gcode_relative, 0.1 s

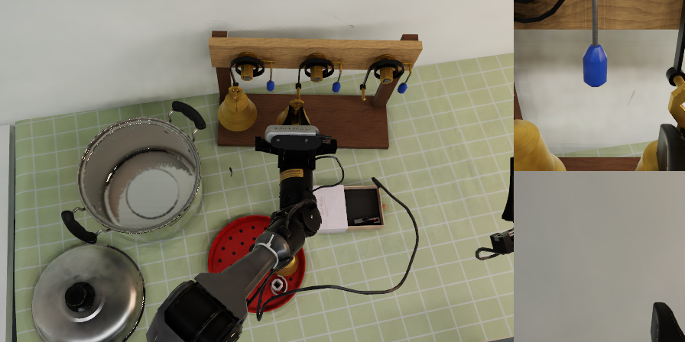R 242 -258 466, 92 15 37, 23 -95 -18, 21. L 493 -61 150, 97 -18 -18, -19 -98 -1, 11. Camera 95 74 987, 33 -5 -94, -15 -99 0

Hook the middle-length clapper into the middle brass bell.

T1 G91 G1 X0.0 Y0.0 Z0.0 A0.0 B0.0 C0.0 S22.0
T2 G91 G1 X2.3 Y0.2 Z-0.1 A0.0 B0.0 C0.0 S0.0
